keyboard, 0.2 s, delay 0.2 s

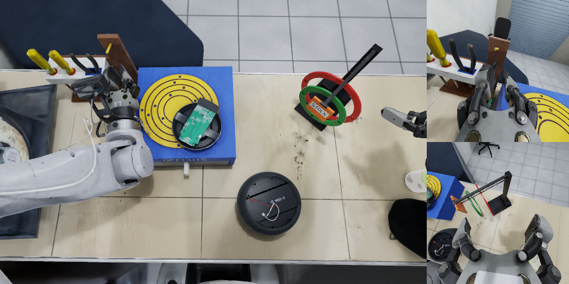R 388 457 212, -21 58 79, 97 0 25, 121. L -239 572 354, -18 -1 98, 96 -20 18, 9. Camera 753, 0 96 28, 100 0 0

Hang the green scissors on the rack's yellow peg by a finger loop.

L> a14 f15 s26 k11 e3 j1 z21
